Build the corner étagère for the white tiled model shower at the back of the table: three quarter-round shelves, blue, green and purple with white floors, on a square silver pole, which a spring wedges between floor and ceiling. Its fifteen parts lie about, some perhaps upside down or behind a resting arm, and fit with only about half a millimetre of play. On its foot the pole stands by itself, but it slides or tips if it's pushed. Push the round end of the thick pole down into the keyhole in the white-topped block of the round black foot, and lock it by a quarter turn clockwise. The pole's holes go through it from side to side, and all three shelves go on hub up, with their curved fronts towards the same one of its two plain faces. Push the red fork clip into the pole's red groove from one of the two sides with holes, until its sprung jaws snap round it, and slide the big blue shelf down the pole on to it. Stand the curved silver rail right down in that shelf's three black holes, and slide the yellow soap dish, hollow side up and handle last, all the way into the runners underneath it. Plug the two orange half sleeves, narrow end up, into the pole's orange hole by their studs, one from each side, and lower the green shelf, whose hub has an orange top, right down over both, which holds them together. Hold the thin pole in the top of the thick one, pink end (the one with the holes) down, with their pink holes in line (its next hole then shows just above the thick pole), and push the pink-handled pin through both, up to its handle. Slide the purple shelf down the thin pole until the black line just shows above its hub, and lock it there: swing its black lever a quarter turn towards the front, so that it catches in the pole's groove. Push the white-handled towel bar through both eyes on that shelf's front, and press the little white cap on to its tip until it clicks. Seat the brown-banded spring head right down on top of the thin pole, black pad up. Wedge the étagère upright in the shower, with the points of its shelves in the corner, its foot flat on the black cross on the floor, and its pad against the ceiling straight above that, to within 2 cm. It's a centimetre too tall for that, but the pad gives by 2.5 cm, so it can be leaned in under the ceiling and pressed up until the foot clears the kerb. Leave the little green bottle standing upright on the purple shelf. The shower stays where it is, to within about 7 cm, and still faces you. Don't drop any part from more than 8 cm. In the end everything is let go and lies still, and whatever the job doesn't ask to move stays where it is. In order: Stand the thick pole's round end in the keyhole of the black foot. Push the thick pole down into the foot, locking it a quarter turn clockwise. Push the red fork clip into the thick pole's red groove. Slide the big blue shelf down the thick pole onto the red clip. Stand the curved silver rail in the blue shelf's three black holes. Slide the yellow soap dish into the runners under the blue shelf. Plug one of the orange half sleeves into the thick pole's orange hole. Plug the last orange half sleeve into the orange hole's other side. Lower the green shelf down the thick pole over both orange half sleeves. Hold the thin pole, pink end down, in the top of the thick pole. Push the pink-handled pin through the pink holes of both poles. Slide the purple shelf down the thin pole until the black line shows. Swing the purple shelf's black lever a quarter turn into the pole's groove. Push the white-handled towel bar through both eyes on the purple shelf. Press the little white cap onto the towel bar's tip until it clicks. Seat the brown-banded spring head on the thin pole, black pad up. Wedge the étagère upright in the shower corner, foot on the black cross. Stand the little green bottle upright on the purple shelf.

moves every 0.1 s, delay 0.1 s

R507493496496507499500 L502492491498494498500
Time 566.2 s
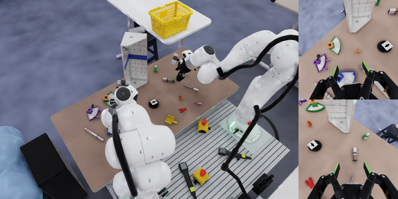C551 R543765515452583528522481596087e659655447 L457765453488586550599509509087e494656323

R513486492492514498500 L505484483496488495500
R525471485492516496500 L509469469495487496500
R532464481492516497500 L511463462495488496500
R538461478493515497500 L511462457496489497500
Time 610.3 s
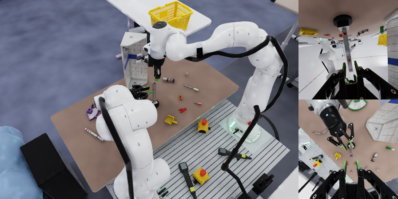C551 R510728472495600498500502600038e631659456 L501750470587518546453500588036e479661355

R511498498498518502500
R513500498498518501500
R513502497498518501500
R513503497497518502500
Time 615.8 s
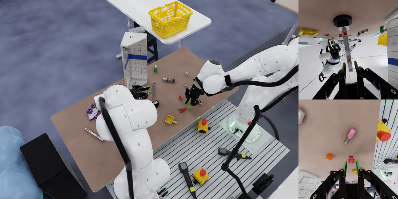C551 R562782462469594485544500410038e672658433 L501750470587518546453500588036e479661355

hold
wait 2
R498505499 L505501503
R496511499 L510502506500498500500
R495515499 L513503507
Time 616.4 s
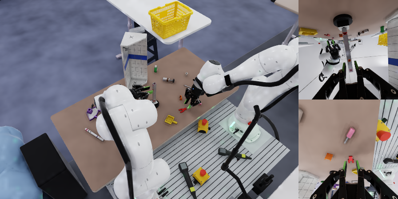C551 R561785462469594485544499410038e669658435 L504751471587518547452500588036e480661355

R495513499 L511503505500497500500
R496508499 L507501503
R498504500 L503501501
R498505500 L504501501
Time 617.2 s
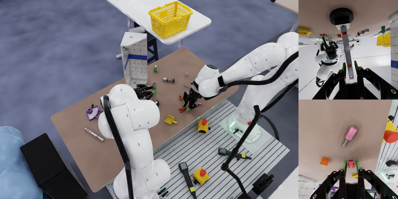C551 R559791461469594485544500410038e661656440 L509752474585518550450500586036e482661356

R499502500501500500461 L501501500500499500464
R499500500501500500461 L500501500500499500464
R500500500500500500464 L500501500500499500467
R501501501500500500474 L500500500500500501477
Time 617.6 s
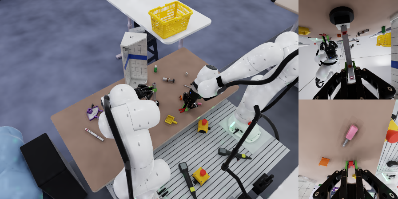C551 R559791461469594485544500410016e660656440 L509752474585518550449501586019e482661356

R501501501500500500483 L500500500500500501481
R500500500500500500485e499501495 L500500500500500501481
R500500500500500500485e499501495 L500500500500500500481
R500500500500500500485
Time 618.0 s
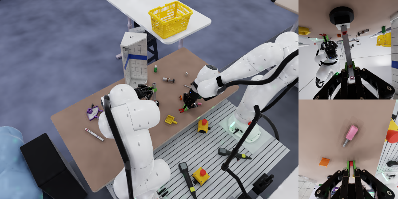C551 R559791461469594485544500410015e660656440 L509752474585518550449500586019e482661356

hold
hold
hold
hold
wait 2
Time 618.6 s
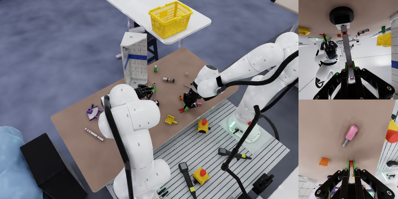C551 R559791461469594485544500410015e663656437 L509752474585518550449500586019e482661356

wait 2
R500485500
R500470500
R491457508
R482458517
R473476525499499499490
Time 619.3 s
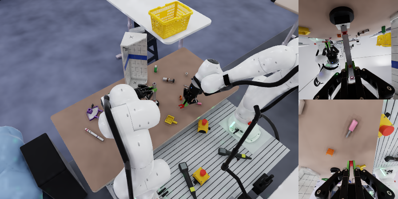C551 R555775464468594486544501410015e667658434 L509752474585518550449500586019e482661356

R472491524
R473500522
R482497514
R482501513500499499490
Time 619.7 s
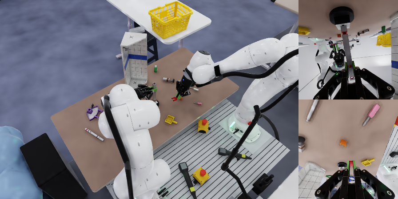C551 R544772473468593484545500410015e657656440 L509752474585518550449500586019e482661356

R478508515
R468511521499499500490
R478508515
R481506507
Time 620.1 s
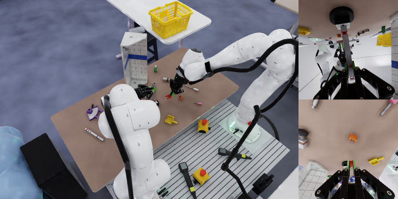C551 R534776480469593482546499411015e647656448 L509752474585518550449500586019e482661356

R479506501
R474509502
R479510505
R487505504
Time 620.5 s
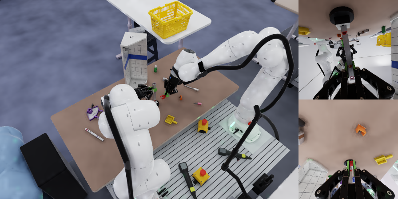C551 R525779481469593483546499411015e639657455 L509752474585518550449500586019e482661356

R490501499500499499490
R491501496
R492501496
R493501497
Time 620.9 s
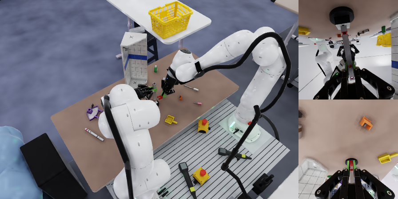C551 R521779480469593482547498412015e636658457 L509752474585518550449500586019e482661356

R493501497
R493501497
R493501497
R496501499
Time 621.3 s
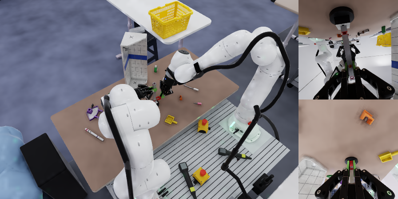C551 R519779479469593482547499412015e635658458 L509752474585518550449500586019e482661356

R498501500
hold
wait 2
R498501501501498500490
R495500500501495500490
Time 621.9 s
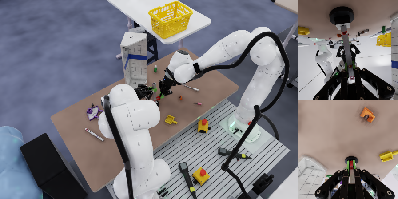C551 R519779479470594482548499412015e634658459 L509752474585518550449500586019e482661356

R494500498500496500490
R494500497
R495500497
R495500496
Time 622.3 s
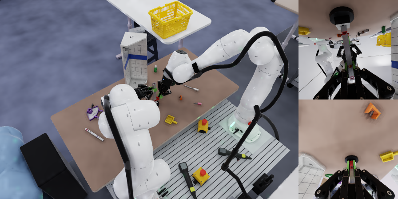C551 R516779478470594481551499414015e632659460 L509752474585518550449500586019e482661356

R497500498
hold
hold
hold
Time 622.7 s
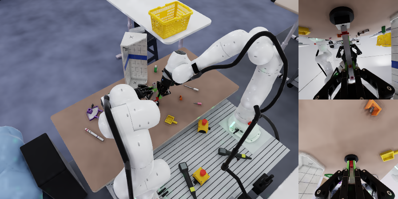C551 R515779477470594481551499414015e632659460 L509752474585518550449500586019e482661356

R498500499
R496500498
R495500497
R494500496
R493500495
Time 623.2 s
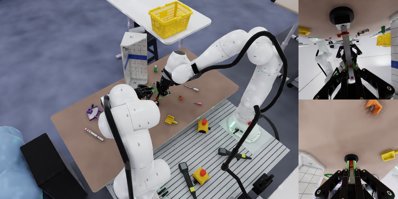C551 R514779476470594481551499414015e631659461 L509752474585518550449500586019e482661356

R494500496
R495500497
R495500496
R497500497
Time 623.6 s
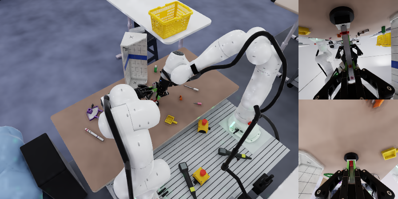C551 R512779475470594482551499414015e630660461 L509752474585518550449500586019e482661356

R498500498
R498500498
R498500498
R498500498
R498500498
R498499498
R498500498
R498500498
R498499498
R498499498
R498500498
R498500498
R499500499500500500516
R500500499500500500516
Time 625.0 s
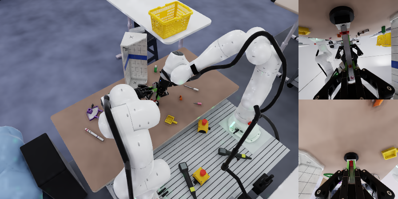C551 R512779475470594482551499414015e630660461 L509752474585518550449500586019e482661356

R500500499500500500516
R501500501500500500509
L498500500
L498500500
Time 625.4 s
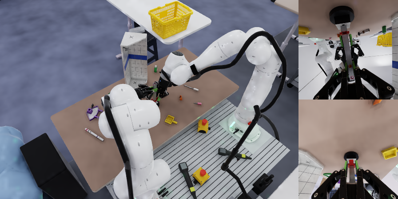C551 R512779475470594482551499414031e629660461 L509752474585518550449501586019e482661356

hold
hold
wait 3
R504491501 L500500500500500500519
R506482503 L500500500500500500519
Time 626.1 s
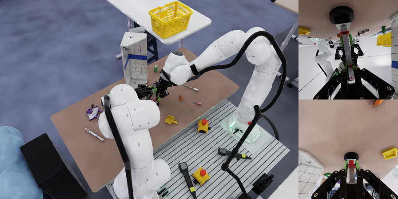C551 R512779475470594482551499414031e631659460 L509752474585518550449501586019e482661356

R508476504 L500500500500500500519
R508478504 L501500500500500500510
R506484503499492502500
R505487502498485504500
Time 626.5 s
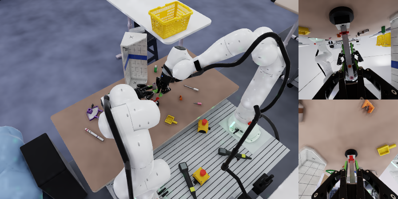C551 R515769477470593480555500417031e636658457 L509752474585518550449500586037e482661355

R503487502496483505500 L493498495
R503486502496483505500 L485497490
R504484501497483506500 L479495486
R504484502497483507500 L481495487
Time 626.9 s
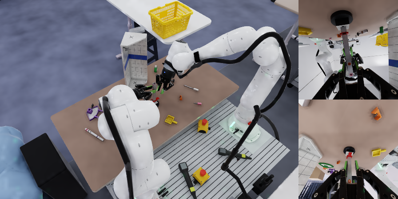C551 R517763478469589467577503436031e638657457 L502751470584518551449500586037e481660352

R504486502497485507500 L479495485497499503510
R503487501497486506500 L473495482495498506510
R502490501498490504500 L475494483495498506507
R502490500498491504500 L477496484495498505500
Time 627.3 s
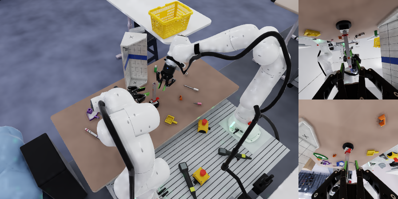C551 R518758478469586459586507450031e639657458 L493748465582526552446501584048e482658347

R502491501499489506500 L476500484495498506500
R503490502498489506500 L471497480495498506500
R503490502498490506500 L471496479495498505500
R503490501498490506500 L472500480495498505500
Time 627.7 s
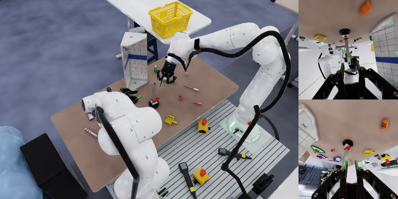C551 R519754479469582452592514464031e639657459 L481748457577536552443502582048e484657340

R502491501498490506500 L473501481496498505500
R502490502498490506500 L472502480496498505500
R502490502497490506500 L472504480495498505500
R503492502498490506500 L472505481495498505500
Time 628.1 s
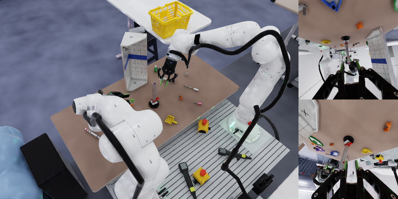C551 R521750479469578445595522478031e639657460 L469749449573545552441503580048e485656336

R502492502498490507500 L473506482496498505500
R502492501498490507500 L473508482496498506500
R502492501498490507500 L473509481496498505500
R502492503498491507500 L474510482496497505500
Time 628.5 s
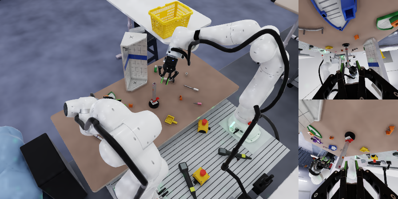C551 R522747479470573439594532492031e638658462 L457752442567554551438503578048e485656334

R502492502497491508500 L474513482495497505500
R503493502498491508500 L475515483495498506500
R502494502498491508500 L476517484496498506500
R502493501498491508500 L475521485496497506500
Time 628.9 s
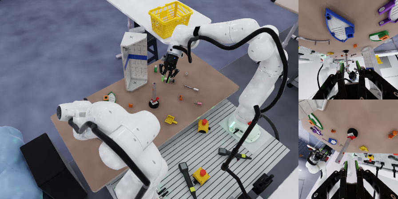C551 R523743480470568433590544504031e637658465 L446758434560563550434502575048e484656333

R502493502497491507500 L477523485495497505500
R502494503498491508500 L481526489495497507500
R501495502498491508500 L486527493495497507500
R502496501498493507500 L491526495495497506500
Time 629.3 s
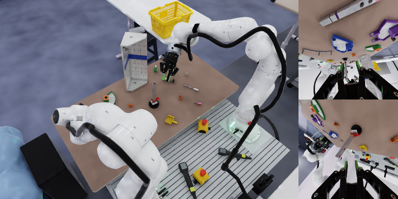C551 R524740480472562427582555515031e636659467 L437768429551571548431501572048e482656334

R501497501499496505500 L494517497497498504500
R501497501499495506500 L497513501498499503500
R502496500498493507500 L502514503498499502500
R502496502497494506500 L503515503
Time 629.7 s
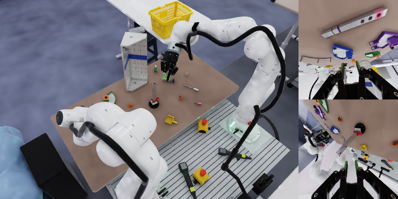C551 R525739480472558423575563520031e635660469 L436775429546576546429500571048e481656336

R501498504498496505500 L502511503499499501500
R502497501498493509500 L500504502
R503495500497490513500 L501501502
R503496503496489514500
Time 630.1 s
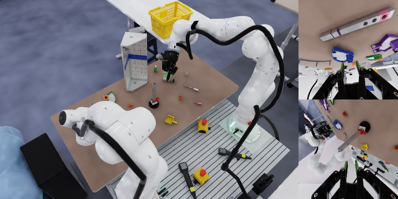C551 R526737480473551418562574526031e634661472 L436778429545577546429500570048e480657337

R502497504496490514500
R501496501497490515500
R502496501497491515500
R502498501496491515500
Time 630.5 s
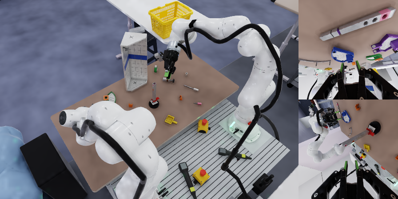C551 R527735481475541412539587530031e631663477 L436777429545577546429500570048e480657337

R502499502496491515500
R500500501496492515500
R500498501496493516500
R500499500497496509500
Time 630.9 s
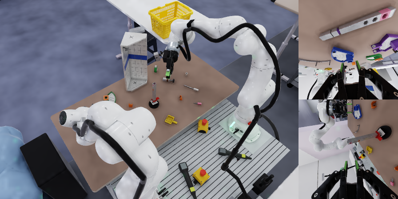C551 R527735481478529407512596527031e629666481 L437777430545577546428500570048e481657337

hold
hold
hold
hold
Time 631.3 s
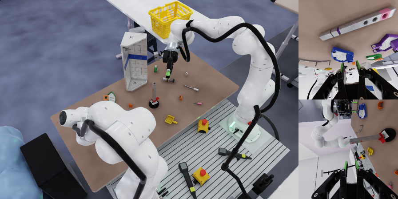C551 R527734481478528407511596526031e628667483 L437777430545577546428500570048e480657337

hold
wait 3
L502505502
L505509505
L506511507
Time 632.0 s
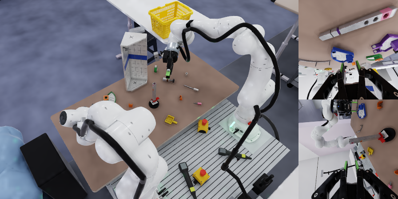C551 R527735481478528407511596526031e628667483 L437779430545577546428500570048e480657338

L504509506
L503506503
L501503501
L502503502
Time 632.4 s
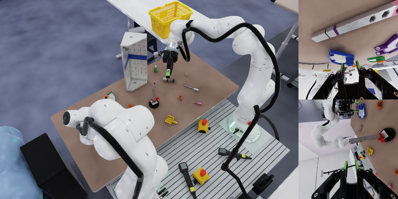C551 R527735481478528407511596526031e628667483 L439782432545577546428500570048e479657341

L502504503
L504506504
L503506503
L501502502500500501460
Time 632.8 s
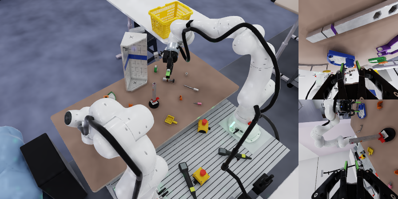C551 R527735481478528407511596526031e628667483 L440784434545577546428500570048e478658342

L500500500500500501460
L500499500500500500460
L500499499500500500466
L500499499500500500471
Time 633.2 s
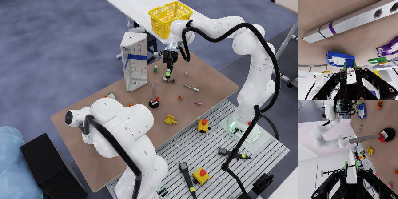C551 R527735482478528407511596526031e628667483 L440785434544577546428500570029e478658342

L500499499500500500471
L500499499500500500471
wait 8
L501486500
L501472500
L508456504500502500490
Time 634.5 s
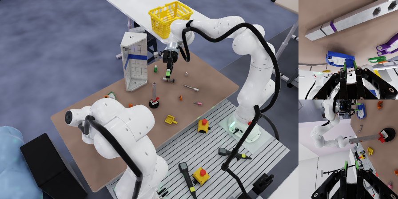C551 R527735482478528407511596526031e628667483 L441776434545577546429500570029e482657338

L515453508500505500490
L523455514500505500490
L527458517499503500490
L531462518499503500490
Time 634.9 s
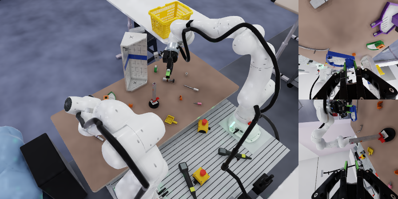C551 R527735482478528407511596526031e628667483 L449759439547577543433500574029e489656331

L531462519500503500490
L532464521500503500490
L533465521499503500490
L536467522499503500490
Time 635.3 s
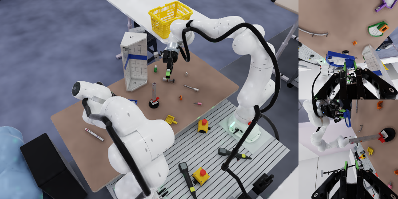C551 R527735482478528407511596526031e628667483 L464743447549577541436500577029e494655326

L536468522500503500490
L537471523
L539471525500503500490
L534477523500503499490
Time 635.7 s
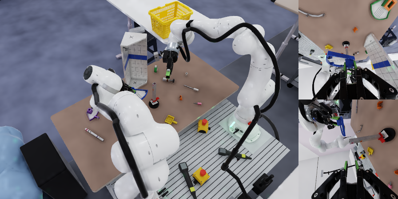C551 R527735482478528407511596526031e628667483 L480730456550578538440499580029e497656325

L528483519500502499490
L524487518500502500490
L517491512
L518493514500502500490
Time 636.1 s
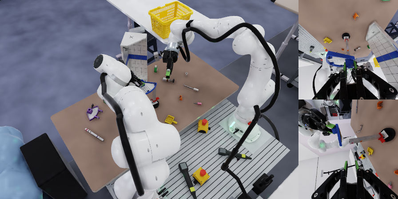C551 R527735482478528407511596526031e628667483 L491724463551578537442500582029e497656327

L521495516
L531490521500503499490
L519493514
L513503511500502499490
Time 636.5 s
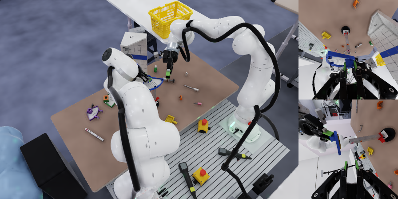C551 R527735482478528407511596526031e628667483 L500721468553577535445500583029e496656331

L515509511500503500490
L521509515501504500490
L515506513
L508504508500501499490
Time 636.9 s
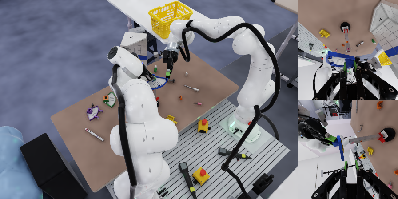C551 R527735482478528407511596526031e628667483 L506725472554577533448500585029e495656335

L505505505
L503507504
L501508503
L502508502501501500490
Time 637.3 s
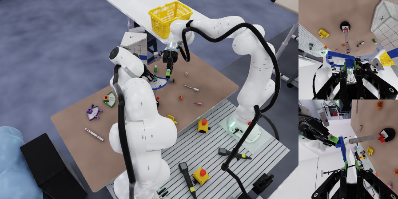C551 R527735482478528407511596526031e628667483 L507728472555577532449501586029e495656336

L502507502
L501507503
L501506503
L502504503
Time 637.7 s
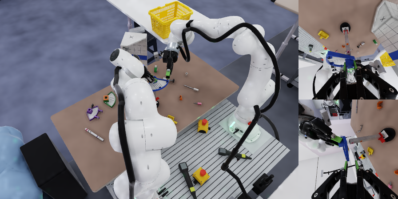C551 R527735482478528407511596526031e628667483 L507730473555578532449501586029e494656337

L502501502
L502500502
L501500502
L501500502
L501500502
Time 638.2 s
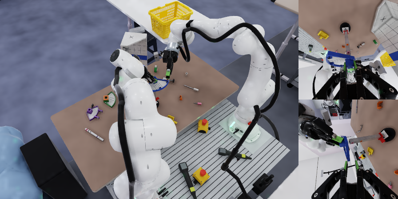C551 R527735482478528407511596526031e628667483 L507730473555577532449500586029e494656337

hold
hold
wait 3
L500503500501502500490
L500505499502504501490
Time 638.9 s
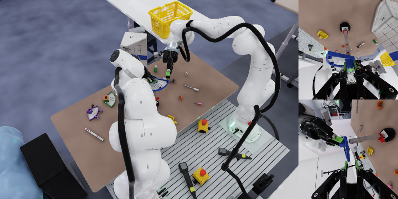C551 R527735482478528407511596526031e628667483 L507731473555577532451499587029e494656337

L500507499502502501490
L500506499
L501506499
L500505499
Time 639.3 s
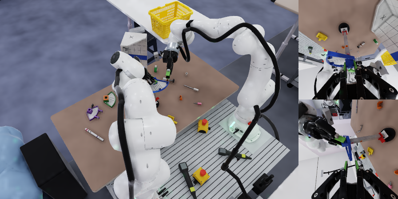C551 R527735482478528407511596526031e628667483 L508734473555577532452498588029e494656338

L499505499
L500506499
L500504500
hold
